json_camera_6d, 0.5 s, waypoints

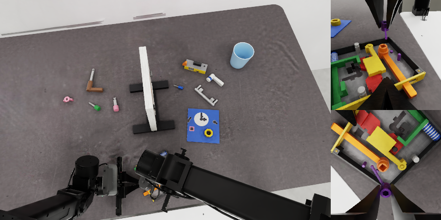R 29 215 648, 4 36 93, 36 -87 32, 13. L -72 238 682, 94 6 32, 6 93 -36, 0. Camera 747, -1 -35 -94
{"right": {"position": [0.029, 0.215, 0.648], "rotation": [-0.931, -0.327, 0.162, 0.364, -0.873, 0.324], "gripper": 0.013}, "left": {"position": [-0.072, 0.238, 0.682], "rotation": [0.324, -0.356, -0.876, 0.062, 0.932, -0.356], "gripper": 0.000}}

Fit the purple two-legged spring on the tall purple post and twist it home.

{"right": {"position": [0.002, 0.252, 0.664], "rotation": [-0.949, -0.288, 0.126, 0.314, -0.889, 0.332], "gripper": 0.000}, "left": {"position": [-0.077, 0.241, 0.694], "rotation": [0.371, -0.385, -0.845, 0.102, 0.921, -0.375], "gripper": 0.000}}
